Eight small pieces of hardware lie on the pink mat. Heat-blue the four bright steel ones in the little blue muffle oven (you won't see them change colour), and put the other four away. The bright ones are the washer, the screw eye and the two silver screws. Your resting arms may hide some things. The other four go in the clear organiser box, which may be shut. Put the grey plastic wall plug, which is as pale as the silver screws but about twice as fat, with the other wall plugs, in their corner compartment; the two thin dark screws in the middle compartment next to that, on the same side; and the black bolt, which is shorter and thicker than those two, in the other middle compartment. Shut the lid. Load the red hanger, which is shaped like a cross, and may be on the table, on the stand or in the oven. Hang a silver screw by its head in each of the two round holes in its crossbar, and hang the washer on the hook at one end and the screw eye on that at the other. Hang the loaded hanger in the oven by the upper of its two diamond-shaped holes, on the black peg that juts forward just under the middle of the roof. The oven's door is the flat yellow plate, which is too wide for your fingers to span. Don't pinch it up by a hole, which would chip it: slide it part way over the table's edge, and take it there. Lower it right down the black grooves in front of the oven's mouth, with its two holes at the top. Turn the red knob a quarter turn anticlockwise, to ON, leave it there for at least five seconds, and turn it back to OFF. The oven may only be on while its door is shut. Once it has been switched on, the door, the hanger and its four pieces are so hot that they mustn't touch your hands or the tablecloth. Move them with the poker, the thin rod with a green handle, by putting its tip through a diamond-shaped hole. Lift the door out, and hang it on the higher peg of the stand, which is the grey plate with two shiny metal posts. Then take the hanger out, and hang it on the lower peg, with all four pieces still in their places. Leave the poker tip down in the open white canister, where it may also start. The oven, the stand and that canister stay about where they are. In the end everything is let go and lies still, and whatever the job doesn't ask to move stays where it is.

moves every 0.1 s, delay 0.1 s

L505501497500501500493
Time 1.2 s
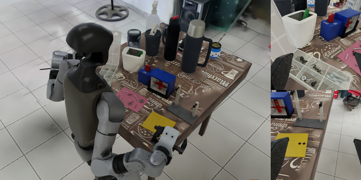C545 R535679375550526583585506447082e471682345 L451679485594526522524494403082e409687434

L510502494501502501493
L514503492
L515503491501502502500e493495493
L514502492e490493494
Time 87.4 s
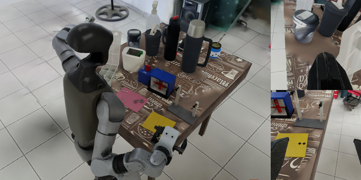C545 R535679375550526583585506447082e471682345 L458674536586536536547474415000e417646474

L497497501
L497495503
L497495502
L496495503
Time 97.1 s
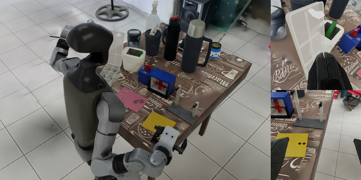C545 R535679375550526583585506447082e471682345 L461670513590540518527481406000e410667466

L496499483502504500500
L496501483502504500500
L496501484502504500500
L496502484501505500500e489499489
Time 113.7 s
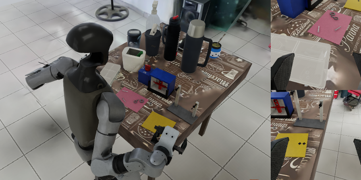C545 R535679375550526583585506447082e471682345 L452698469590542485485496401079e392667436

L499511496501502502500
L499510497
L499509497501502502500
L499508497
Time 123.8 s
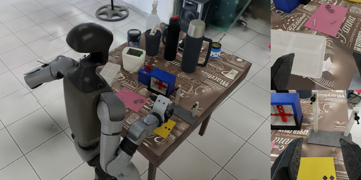C545 R533686414553531579582504443046e480685349 L449698468587547482480499402079e392665435

R492513533499500500491
R492515539499500500495
R493513528
R492514528498500500492e510506516
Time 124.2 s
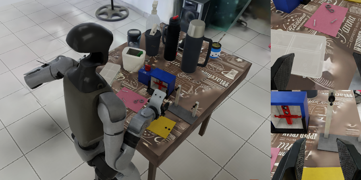C545 R531690425553532578582503443037e484689355 L449698468587547482480499402079e392665435

R491515532498500500492e509507520
R489515540
R492511529
R492511529499500499500
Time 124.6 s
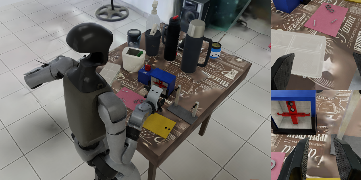C545 R529695434554534577581503442030e486691361 L449698468587547482480499402079e392665435

R491511533
R490512538
R490513535500500498500
R491511532
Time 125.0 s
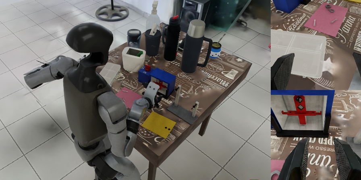C545 R527701446555536575581502441030e486693370 L449698468587547482480499402079e392665435

R492508528
R495505524
R498501521
R500498519
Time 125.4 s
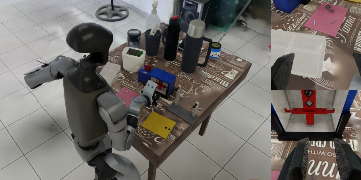C545 R526707453556537574580501439030e486693376 L449698468587547482480499402079e392665435

R499497517
R498495512
R498494511
R499492512502498498500
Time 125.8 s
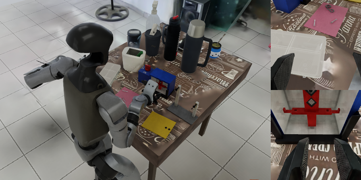C545 R527709456556538574579500439030e487693379 L449698468587547482480499402079e392665435

R500492513502498498500
R499493513502498498500
R500494512502498498500
R500492511503498498500
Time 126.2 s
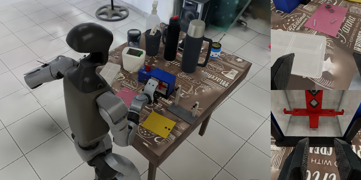C545 R528709458556538574580500440030e488693381 L449698468587547482480499402079e392665435

R499491509503498498500
R498490508503499498500
R497489508503499498500
R498489508503499498500
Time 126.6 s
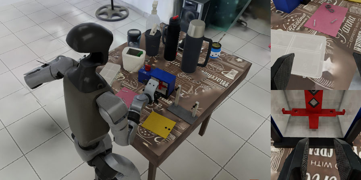C545 R528710458556538574580500440030e488693381 L449698468587547482480499402079e392665435

R498489508503498498500
R498489508503498498500
R497489508503498498500
R497490507502498498500
R497490507502498498500
R497490507502498498500
R497489507503498498500
R497489508503498498500
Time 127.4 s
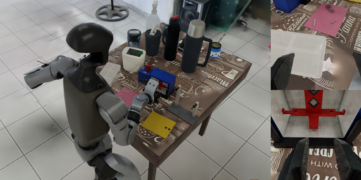C545 R528710459556538574580500440030e488693381 L449698468587547482480499402079e392665435

R497492506502499498500
R497492506
R497493506
R497493506
R497493505
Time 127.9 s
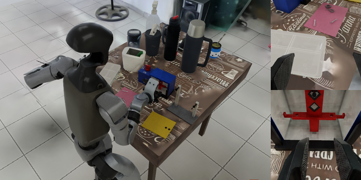C545 R528709459556537574580500440030e488693382 L449698468587547482480499402079e392665435

R497494505
R497493505
R498493505
R498493505
R497494505
R497494506
R497494506
R497494505
R497493505
R497493505
R497493505
R497493505
R497494505
R497494505
R497495504
R498495504
R498495504
R498495504
R498495504
R498495504
R498496504
R498496504
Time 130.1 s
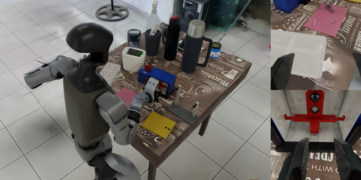C545 R528708459556537574580500440030e488693382 L449698468587547482480499402079e392665435

R499497502
R499497502
R498497502
R499497502
R499497502
R499498502
R498498502
R499498502
R499498502
R499498502
R499498502
R498498502
R498499501
hold
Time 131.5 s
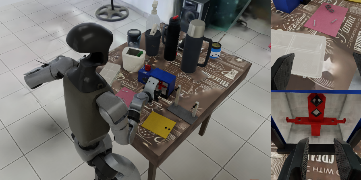C545 R528707460556536575580500440030e489693382 L449698468587547482480499402079e392665435

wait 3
R502501507
R505503512
R506505513
R505507509499499501500
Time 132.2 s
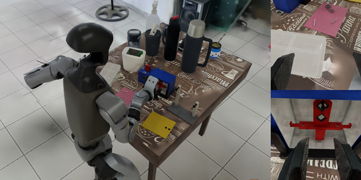C545 R528707463555535575581500441030e489692384 L449698468587547482480499402079e392665435

R506505507
R505504506
R504503505
R504503505
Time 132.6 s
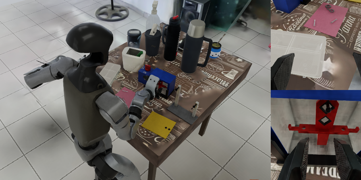C545 R530709466555536576581499442030e491691387 L449698468587547482480499402079e392665435

R505502505
R505502505
R505502504
R503501502501500500470
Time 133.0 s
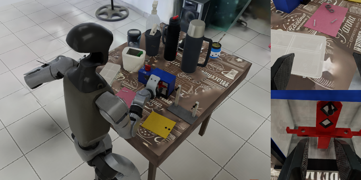C545 R531710467555536576581499442030e491691389 L449698468587547482480499402079e392665435

R502500501501500500470
R502499501501500500484
R501501500500500500486
R501501500500500500486
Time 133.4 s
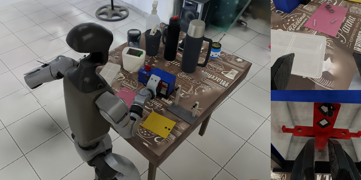C545 R531710468555535576581500441014e492691389 L449698468587547482480499402079e392665435

R501500500500500500486
hold
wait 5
R500499500
R499497500
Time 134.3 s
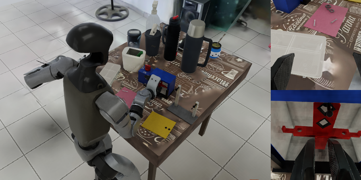C545 R531710468555535576581500442014e492691389 L449698468587547482480499402079e392665435

R498497498
R497497497
R497499496
R497500495
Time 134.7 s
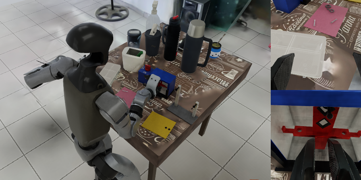C545 R531709467554535576581500442014e491691389 L449698468587547482480499402079e392665435

R497500495
R496500495
R496500495
R497500495
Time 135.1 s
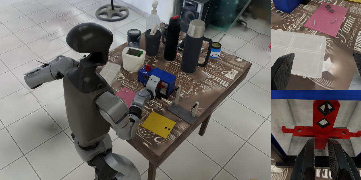C545 R530709466555535576581501441014e490691387 L449698468587547482480499402079e392665435

R495500492
R492500489
R490500487
R490498488
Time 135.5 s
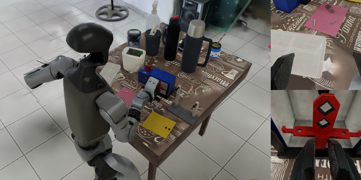C545 R528710463555536576581501441014e489692384 L449698468587547482480499402079e392665435

R492498490
R493498492
R495499494
R495500494
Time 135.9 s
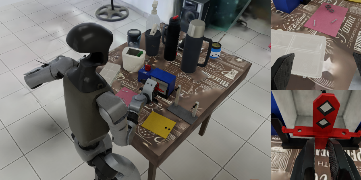C545 R526709459555535576581501441014e487693381 L449698468587547482480499402079e392665435

R495501494
R495501494
R495501494
R495501494
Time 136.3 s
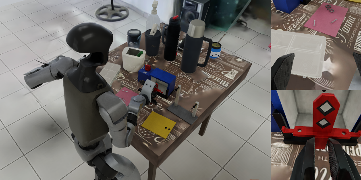C545 R524709458555535576581501441014e486693379 L449698468587547482480499402079e392665435

R497501496
R498500497
R499501498
R499501498
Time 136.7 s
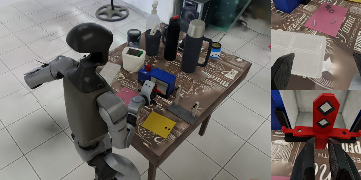C545 R524709457555535576581500441014e485694378 L449698468587547482480499402079e392665435

R498502498
R498502498
R498502498
R499501499
R499501499
R499501499
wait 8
R498497499500496500490 L506501499498503500495
R497494497500492501490 L512502497497507500495
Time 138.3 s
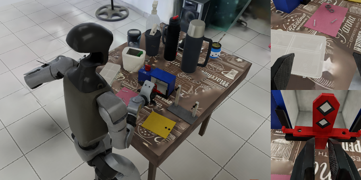C545 R523709456555535576581500442014e486693377 L449698468587547482480499402078e392665436

R496494498500492501490 L512502497496507500500
R494492499501491502490 L512502496495508501490
R496491498501490502490 L513501495495510501490
R496489498501488502490 L515501494495512502494
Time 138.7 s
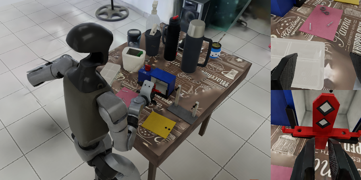C545 R521707456546536581587499451014e488693375 L454698467584546472470495405068e393666440

R497489499502490502490 L512502494496509501500
R497488499502490502490 L512502494496510502490
R497487498501489502490 L513501493497511503490e507493522
R497486498501488501490 L514500492498513504494e508491525
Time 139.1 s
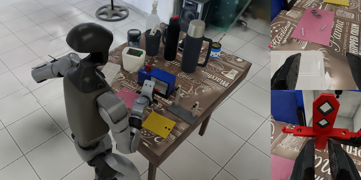C545 R519704455534536587593501463014e492692372 L458698465578546459458491410058e395667447

R498489498502491501490 L511500493498509502500
R498489498502491502490 L512500494499509502490
R498487498502489502490 L512501493501510503490
R498485497501488501490 L513502492502512504494
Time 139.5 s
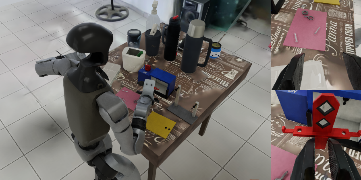C545 R517701454521536591597502476014e496690369 L463698462571548448446489416048e398665454

R499488498501491501490 L509503493501509504500
R499488498501491502490 L509504493503509505490e509492516
R499487497502490502490 L510504491504510505490e511491517
R499485496502488501490 L513504490505512505494
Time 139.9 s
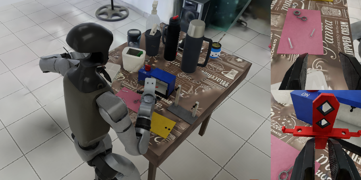C545 R515698453508537593599503490014e500688368 L466699460561553441437488424038e402664460

R500487498502492501490 L510503492503508503500
R501486498502492501490 L508506493505507505490
R500485498502490502490 L509507493507508505490
R500485496502489501490 L512507493508510506495
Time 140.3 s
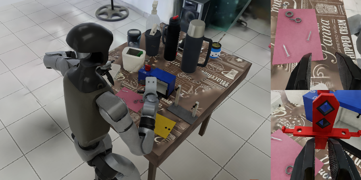C545 R513695452495536593600504503014e504686367 L470700456552559438429489430029e406662464

R502488498502492502490 L508507495506508505500
R502487498502492501490 L508509495507506506491
R502485498502491501490 L509509495509506505491
R503485497502491501490 L510509495510507505495
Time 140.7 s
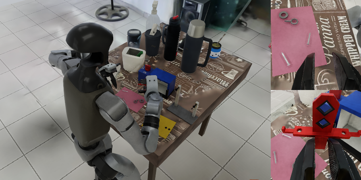C545 R511693451484536592599506515014e507684366 L473702454543565437424489436022e410663468

R503485497502492501490 L508509497509506505500
R503485498502492501490 L508508498509504505500
R503485498502492501490 L508508499509504504500
R504486498503493502490 L508507499509503503500
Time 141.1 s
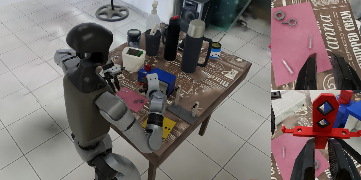C545 R510690449470536588595507529014e511680366 L477705452534573441419492442018e416664471

R504487498503494501490 L508506500508503502500
R505486499503495501490 L507505500507503502500
R506488500502497500490 L506503502506502501500
R505489500502497501490 L505502502506501501500
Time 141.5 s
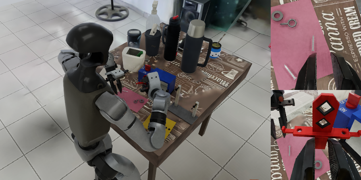C545 R508687448462535585592508538014e513678367 L479707451530578446417493445018e420665472

R505488499502496501490 L506502503506501501500
R504488499502495501490 L508502503506502500500
R504488499502495501490 L507502503506502501500
R504488499502496501490 L507502503506501501500
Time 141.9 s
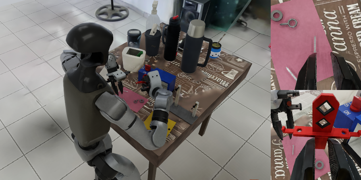C545 R508686448456535583589508544014e515677368 L480708450528581449416494446018e422666473

R505489499502497500490 L506501503506501500500
R504488500502496500490 L506501503506501500500
R504488500503496501490 L507500503506501500500
R504488499503496501490 L507500503505501500500
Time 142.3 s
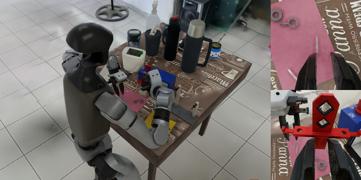C545 R507684447450535579586509550014e516676368 L481709450525584452416495447018e425667474

R505488499502496501490 L506500503505501500500
R505489500502497500490 L505499504504501499500
R505489500502498500490 L505498504504500499500
R505489500502497501490 L504498504503500498500
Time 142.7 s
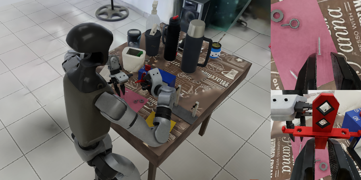C545 R506683446445535576583509555014e518674369 L482710450524586454415496447018e427667474

R506488500503498501490 L504498504503500498500
R506490501 L504497504502501498500
R506491501 L505497504503501498500
R507492501 L505497504503500498500
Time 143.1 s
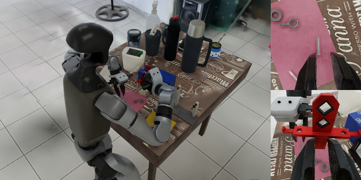C545 R506682446442534574581509559014e518674370 L482710450524586454415496447018e427667474

R507492501 L505497505503500498500
R507492502 L504497504
R507492502 L504497504
R507492501 L504497504
R506492501 L504497504
R506492502 L504497504
R506492502 L504497504
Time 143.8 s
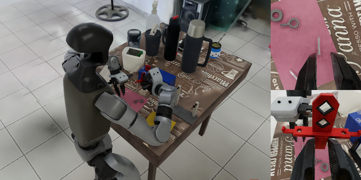C545 R506682446442534574581509559014e518674370 L482710450524586455415496447018e427667474

R506492501 L503498502
R506492501 L502499501
R506492502
R506492502
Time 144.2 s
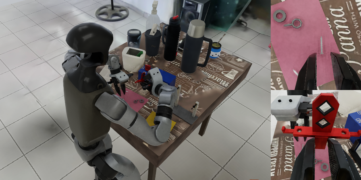C545 R506682446442534574580509559014e518674370 L483709451525586456415498448018e427667474

R507492501
R507492501
R506492502
R506492502
R507492502
R507492501
R506492501
R506492502
R506492502
R506492501
R506492501
R506492502 L500506500
R507492502 L501510499500499500500
R507492501 L501514499
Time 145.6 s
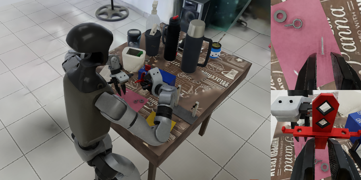C545 R506682446442534574580509559014e518674370 L483710451525586456415498448018e427667474

R507492501 L500511500500498501500
R507492502 L500510500
R506492502 L500510500
R507492501 L499508500
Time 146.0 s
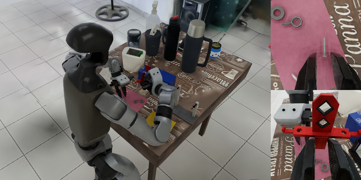C545 R506682446442534574580509559014e518674370 L484714450526587457416498446018e428669473

R507492501 L499507500
R506492502 L499507500
R506492502 L499506500
R507492501 L499504500
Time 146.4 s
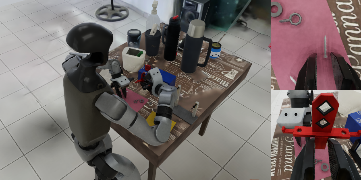C545 R506682446442534574580509559014e518674370 L484716450525587457416498446017e428670473

R507492501 L499502500500500500482
R507492502 L499502500500499500482
R507492502 L497502499499500501494
R507492502 L497502499
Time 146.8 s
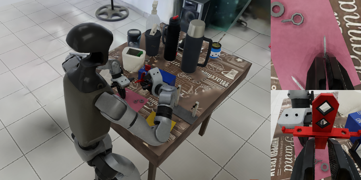C545 R506682446442534574581509559014e518674370 L485716451527587458416500446002e428670473

R506492501 L497502499
R506492501 L497502499
R506492501 L497494499
R506493501 L497485499
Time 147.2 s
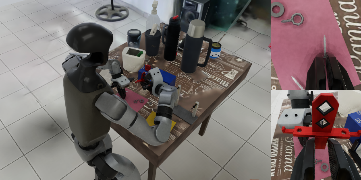C545 R506682446442533574581509558014e518674370 L485716451527587458416499446002e428670473

R505493501 L499481499
R505493501 L502481499
R505493501 L501488500
R506493501 L501493500
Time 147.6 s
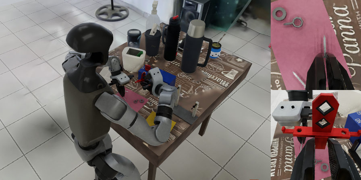C545 R506682446442533574581510558014e518674370 L484711450525587457416498446002e428668474

R506494501 L501497500
R504495501 L501497500
R504495501 L501497500
R503495501 L502498500
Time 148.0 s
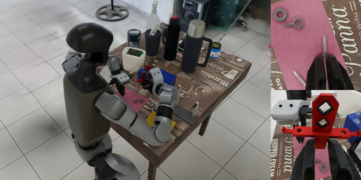C545 R507681446443533575581509558014e518674370 L484710450525587457416498446002e428668474

R503496501 L501498501
R503496501 L501498501
R503496501 L501498501
R503496501 L501498501
R503496501 L501498501
R503496501 L501498501
R502497501 L501498501
R502499500
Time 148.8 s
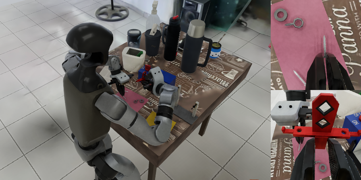C545 R507680446443532575581509558014e518673370 L484710451526587457416498446002e428668474

R501499500
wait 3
L501495500503503497498
L502491501505507495498
L502486501508511493498
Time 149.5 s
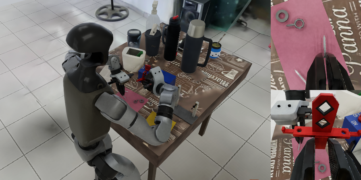C545 R507680446443532576581508558014e518673370 L484709451526587458415500447002e427667474

L503485501510513492498
L502487501509511493498
L502487501508511493498
L502485501509512492498
